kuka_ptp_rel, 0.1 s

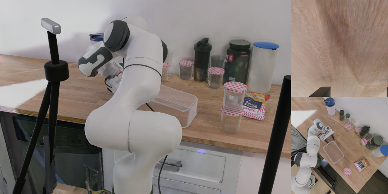R joints 6 50 37 -80 -63 73 14, 580 144 23, -8 -82 -56, 99 -11 1, 82. Camera -612 -202 620, 87 24 -43, 27 -96 0

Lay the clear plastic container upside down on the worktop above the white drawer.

PTP_REL {A1 0.75, A2 0.18, A3 0.14, A4 1.51, A5 0.74, A6 -0.06, A7 -0.33}
GRIP(82.6)
